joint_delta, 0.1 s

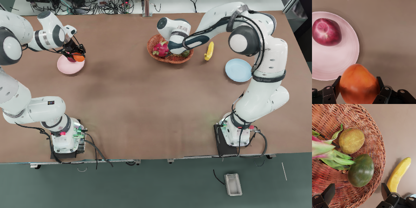R joints 21 30 19 -106 -44 116 46, 522 -240 105, 17 -48 -86, 31 -80 51, 85. L joints 7 1 -12 -144 -11 146 -6, 461 474 127, -1 -12 -99, 21 -97 11, 64. Camera -301 -8 1137, 37 -2 -93, -4 -100 1

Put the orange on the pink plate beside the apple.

R507502495499489506510499 L542532546537540466529460
